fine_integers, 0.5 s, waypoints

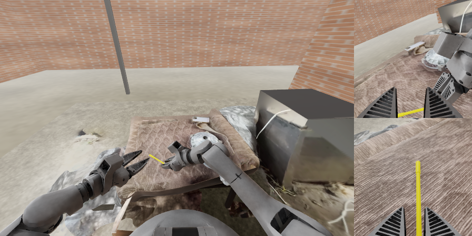R 531 98 119, 39 59 -71, 83 -56 -2, 29. L 449 183 279, 81 -49 -33, -58 -76 -29, 43. Base. Camera 38 24 754, 84 0 -54, -1 -100 -1
53052,9790,11910,-23049,-12100,-9429,2860,44868,18334,27917,22266,-10316,17370,4320,0,0,0

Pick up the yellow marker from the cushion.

53455,9600,11689,-23113,-12151,-9562,2958,44861,18360,27925,22254,-10283,17386,4454,0,0,0
